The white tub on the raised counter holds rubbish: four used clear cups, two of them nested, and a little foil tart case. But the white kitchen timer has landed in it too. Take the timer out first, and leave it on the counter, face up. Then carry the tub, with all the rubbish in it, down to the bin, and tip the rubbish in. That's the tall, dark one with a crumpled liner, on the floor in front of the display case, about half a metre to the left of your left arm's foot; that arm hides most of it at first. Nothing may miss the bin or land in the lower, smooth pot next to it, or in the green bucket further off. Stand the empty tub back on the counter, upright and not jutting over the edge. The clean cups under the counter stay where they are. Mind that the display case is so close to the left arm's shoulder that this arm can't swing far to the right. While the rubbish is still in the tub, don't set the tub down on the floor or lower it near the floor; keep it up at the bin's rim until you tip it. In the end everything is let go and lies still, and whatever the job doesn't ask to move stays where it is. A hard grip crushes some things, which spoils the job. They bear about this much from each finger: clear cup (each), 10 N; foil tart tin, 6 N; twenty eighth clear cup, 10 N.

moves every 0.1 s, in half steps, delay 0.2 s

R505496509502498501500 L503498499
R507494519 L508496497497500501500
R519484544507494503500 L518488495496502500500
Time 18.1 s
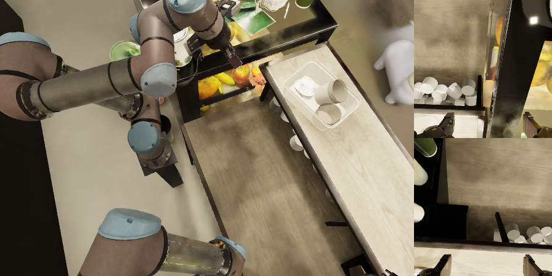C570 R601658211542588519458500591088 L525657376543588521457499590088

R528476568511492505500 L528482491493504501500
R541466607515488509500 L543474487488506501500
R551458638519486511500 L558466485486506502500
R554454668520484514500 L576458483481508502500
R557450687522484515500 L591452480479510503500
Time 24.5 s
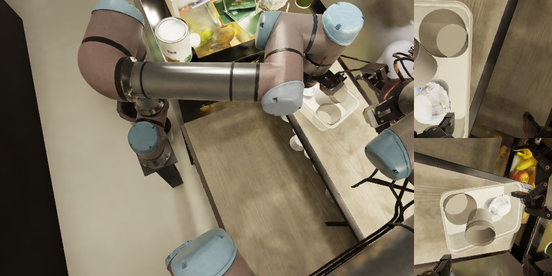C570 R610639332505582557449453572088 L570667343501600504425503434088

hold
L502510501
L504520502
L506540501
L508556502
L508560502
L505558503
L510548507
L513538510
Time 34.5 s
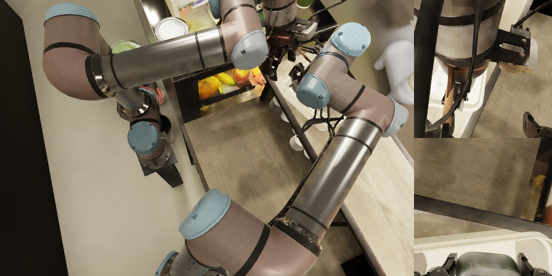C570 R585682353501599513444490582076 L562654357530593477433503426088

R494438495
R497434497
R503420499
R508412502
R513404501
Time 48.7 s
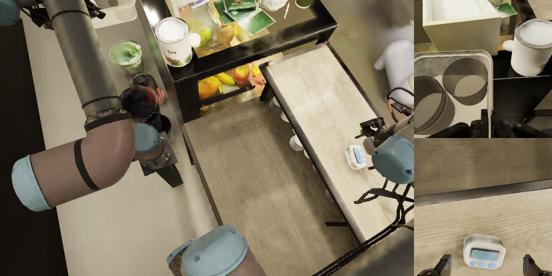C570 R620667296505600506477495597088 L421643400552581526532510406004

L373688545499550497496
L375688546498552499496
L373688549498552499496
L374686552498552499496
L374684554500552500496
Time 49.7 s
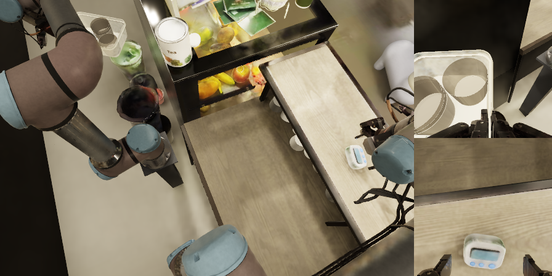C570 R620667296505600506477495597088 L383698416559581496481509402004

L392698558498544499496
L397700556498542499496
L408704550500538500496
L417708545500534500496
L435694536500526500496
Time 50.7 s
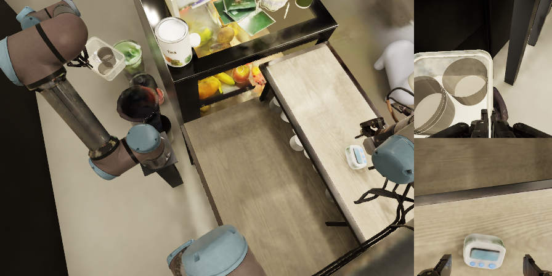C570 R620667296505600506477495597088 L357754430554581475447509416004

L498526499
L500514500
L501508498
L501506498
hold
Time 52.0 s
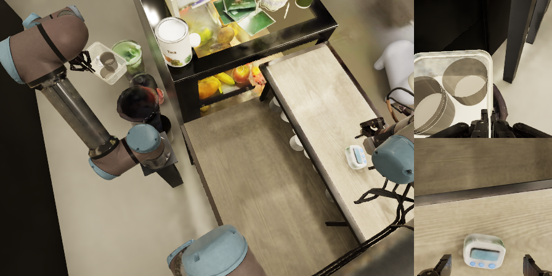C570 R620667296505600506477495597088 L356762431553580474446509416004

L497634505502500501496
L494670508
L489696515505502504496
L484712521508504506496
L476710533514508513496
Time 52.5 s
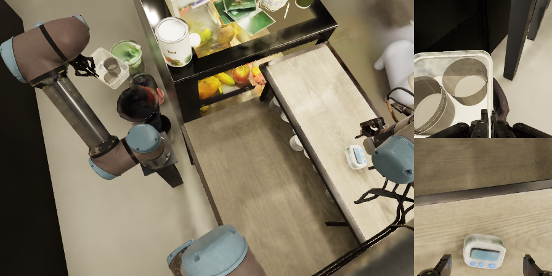C570 R620667296505600506477495597088 L355776431553581474446509416004

L471704544518510517496
L474662547528514530496
L480622548532518539496
L492574540540520547496
L504536535544522551496
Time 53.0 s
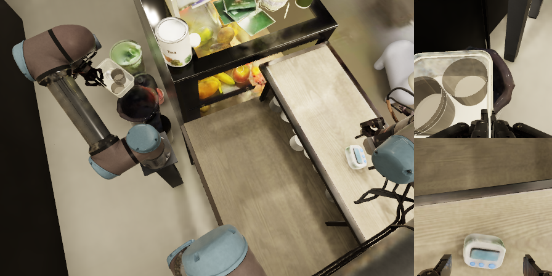C570 R620667296505600506477495597088 L352806436546586479442511419004

L511502529550522554496
L516476527552522555496
L522466519554522556496
L526460514556522555496
L532460508557522553496
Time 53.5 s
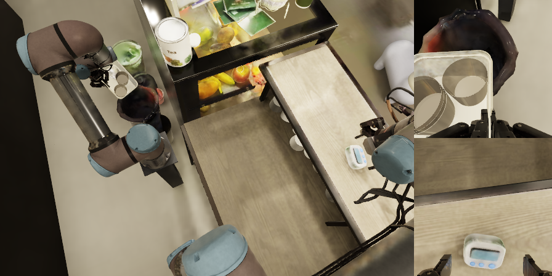C570 R620667296505600506477495597088 L352813441520598496430511429004

L533462504557524553496
L537466497560524552496
L538470494561524550496
L540480485560522547496
L542486480560522546496
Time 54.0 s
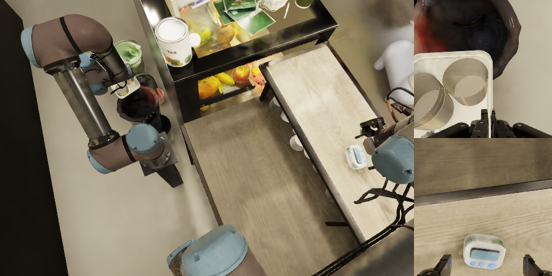C570 R620667296505600506477495597088 L357809442494597524419509442004

L542494475562522542496
L542498471562522542496
L539504468563522540496
L538510465562522538496
L537508464561520535496
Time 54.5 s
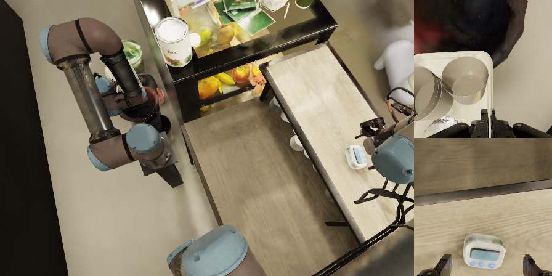C570 R620667296505600506477495597088 L363808440477581555411506454004

L534506465560520532496
L532500464563520531496
L530498463564522532496
L527500460565522530496
L526502459568522529496
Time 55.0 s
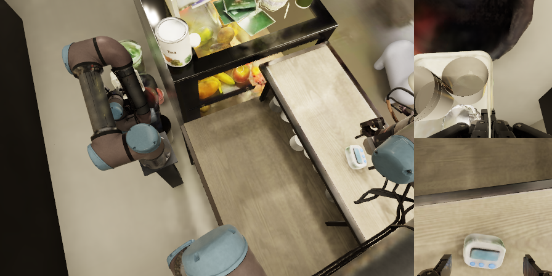C570 R620667296505600506477495597088 L368809435472555579406502466004

L524506458566522528496
L522510457567520527496
L518512462556518522496
L513512466547514517496
L509508476532510512496
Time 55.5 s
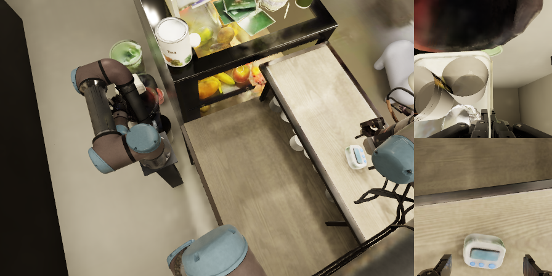C570 R620667296505600506477495597088 L372810430477520595403498477004

L505506485519506507496
L504502491511502505496
L502500496
hold
hold
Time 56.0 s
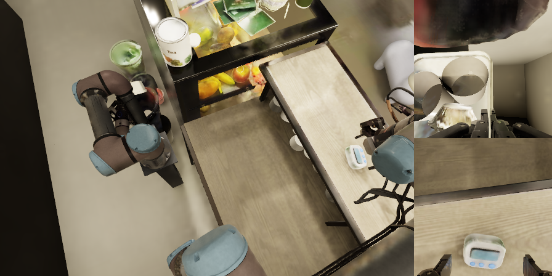C570 R620667296505600506477495597088 L373811426481504598402496481004

hold
hold
hold
hold
hold
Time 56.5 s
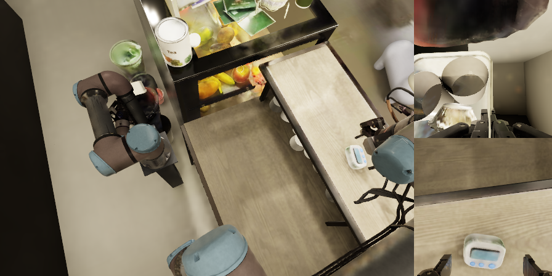C570 R620667296505600506477495597088 L373811426481502598402495481004

hold
L500494500503498503496
L500488500506496507496
L503474499516490518496
L503460497525486527496
L509450495532482535496
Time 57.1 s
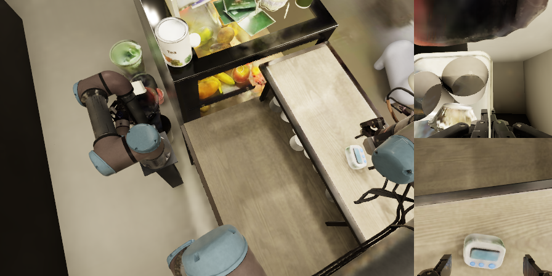C570 R620667296505600506477495597088 L373810426480501598402494480004

L510444492537478539496
L517444488540476543496
L517444486540476543496
L522448481541474545496
L524450480539474544496
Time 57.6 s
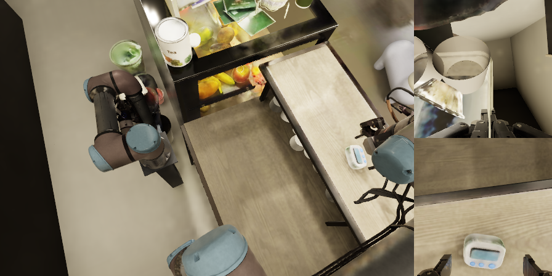C570 R620667296505600506477495597088 L375803426472481594407481469004

L523460480533478537496
L522468481528482530496
L515480487519488520496
L509488491512494512496
L504494495508496506496
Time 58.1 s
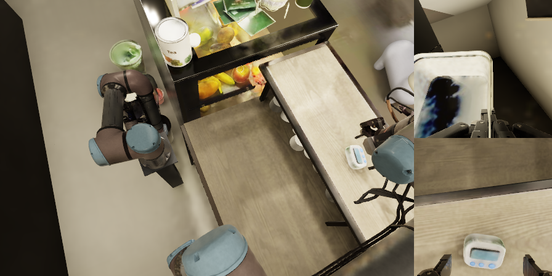C570 R620667296505600506477495597088 L378796423468458585417469454004

L502498496
hold
hold
hold
hold
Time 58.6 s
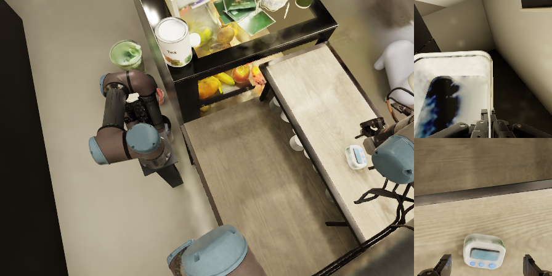C570 R620667296505600506477495597088 L379795422468453582419468450004

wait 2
L498500504495500496496
L496498505491500491496
L489498510479500479496
L483494517469500468496
L476492524454498452496
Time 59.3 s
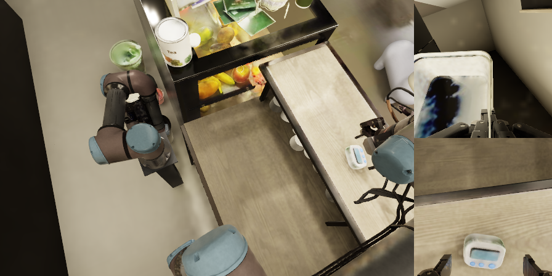C570 R620667296505600506477495597088 L379795422467455583419469451004

L469492530444496441496
L464494534434494434496
L459494536427492429496
L459496536426490431496
L460498534427490433496
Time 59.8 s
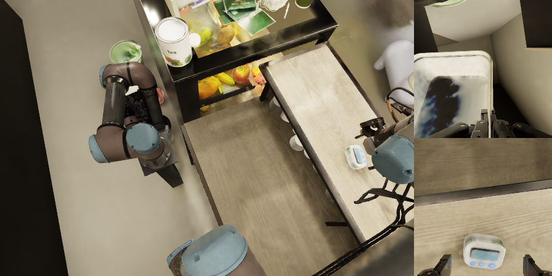C570 R620667296505600506477495597088 L375795426459485590413479456004

L462498531430490437496
L464498530430490437496
L467498529433490440496
L468496527434490443496
L469494523437490446496
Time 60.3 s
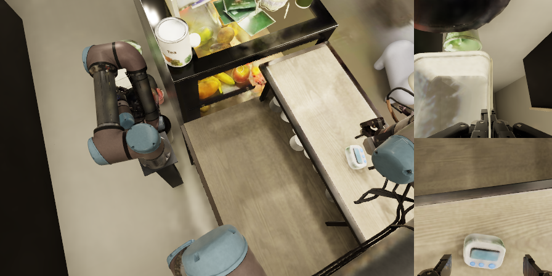C570 R620667296505600506477495597088 L369795433458533584410493458004

L472492522439490450496
L473490520442490453496
L476488520443490456496
L476486520444492459496
L477484520448492460496
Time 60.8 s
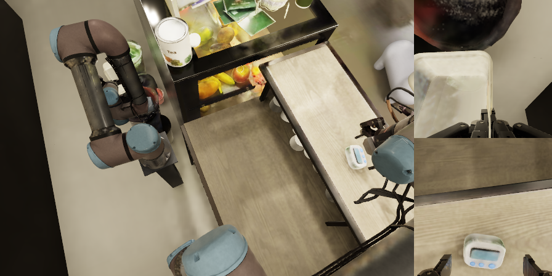C570 R620667296505600506477495597088 L364795438468569565411503454004

L481484518456494466496
L485484513464494472496
L490486508477496483496
L493490506485496489496
L497492503494498495496
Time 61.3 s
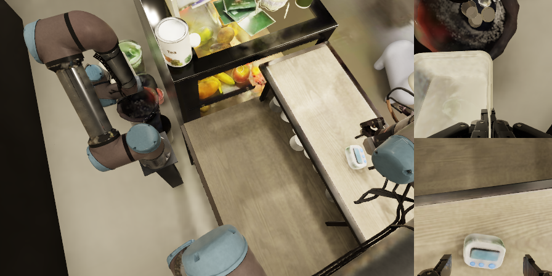C570 R620667296505600506477495597088 L361793441481588544414507449004

L497494501
L499496502
L499496502
hold
hold
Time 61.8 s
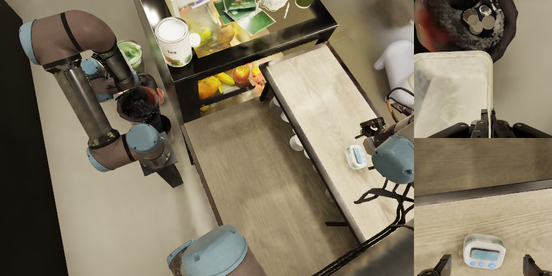C570 R620667296505600506477495597088 L360793441484590540415507448004

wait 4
L497498501495498496496
L495494502490496493496
L485488504477492483496
L477480507466488473496
L471476506455482464496
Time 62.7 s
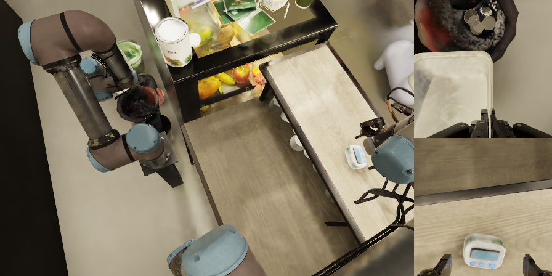C570 R620667296505600506477495597088 L360792441485591539415508447004

L467472505450478457496
L466470497444476450496
L466470493439474445496
L467466485437474440496
L470462479437472436496
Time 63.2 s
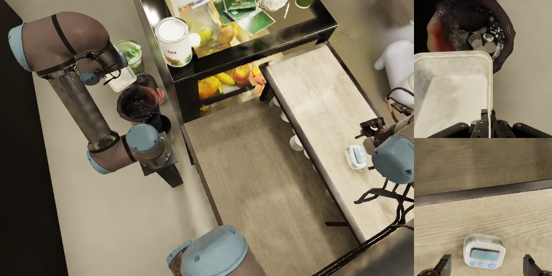C570 R620667296505600506477495597088 L356789443500599516422510438004

L478448472437472431496
L482430467438470429496
L489388466446474435496
L495352467454476443496
L504314469466480455496
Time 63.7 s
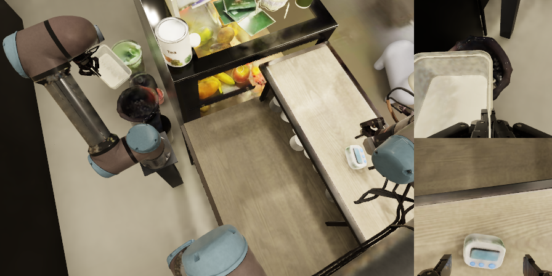C570 R620667296505600506477495597088 L351783440532594487436512424004

L511290472476484467496
L527276471484486477496
L539266472491486487496
L561268464494482493496
L575272458497478497496
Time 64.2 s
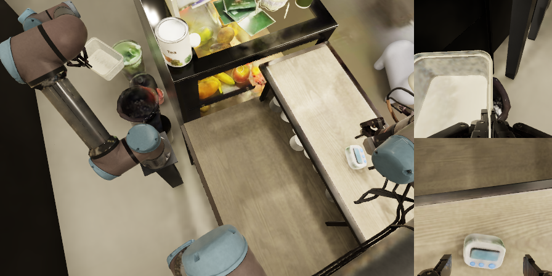C570 R620667296505600506477495597088 L352756436554581476447511416004

L591278452499474497496
L602284446498472499496
L613290442498468499496
L619294438500466500496
L623298434500464500496
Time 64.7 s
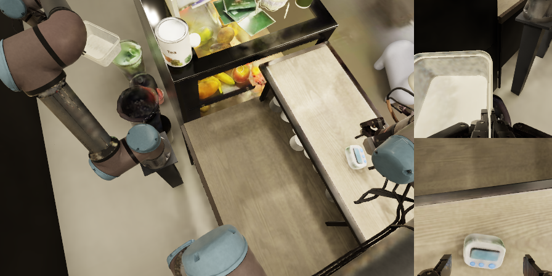C570 R620667296505600506477495597088 L363722430558579482457511410004

L627300431500462500496
L629304430500460500496
L632306429499458497496
L633308427499454497496
L635308428499452497496
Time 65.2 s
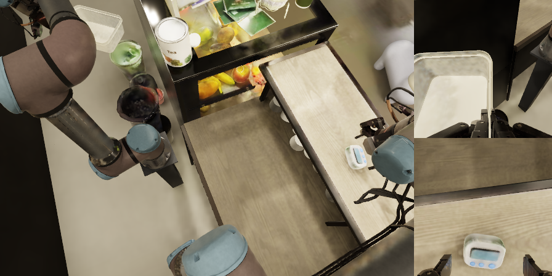C570 R620667296505600506477495597088 L381691420560580493475511404004

L636310426498450499496
L636310426498448499496
L636312424500448500496
L636314424500448500496
L640316422501450498496
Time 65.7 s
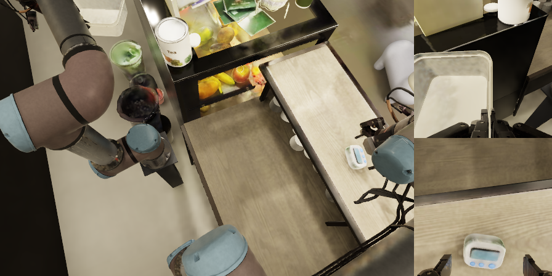C570 R620667296505600506477495597088 L400662410560579509500511401004

L641320420501454498496
L647324416499462497496
L652328414501470498496
L658342410501486498496
L665354407500500500496
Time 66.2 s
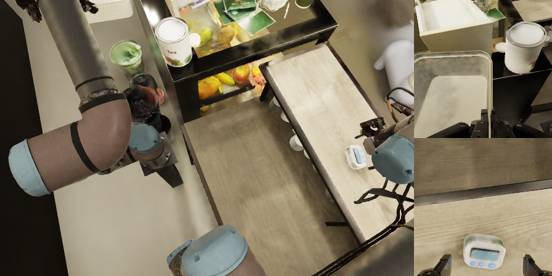C570 R620667296505600506477495597088 L421634399556579524525511404004

L664380408500520500496
L663400410498536499496
L659428415498552499496
L654446419498562499496
L654468426500572500496
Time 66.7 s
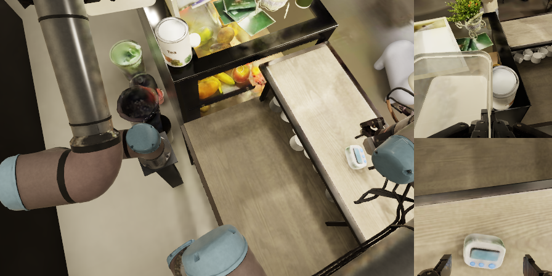C570 R620667296505600506477495597088 L446613386557579522522511403004

L655482433500576500496
L659496437500580500496
L664506441500580500496
L669518444500580500496
L674528448499578502496
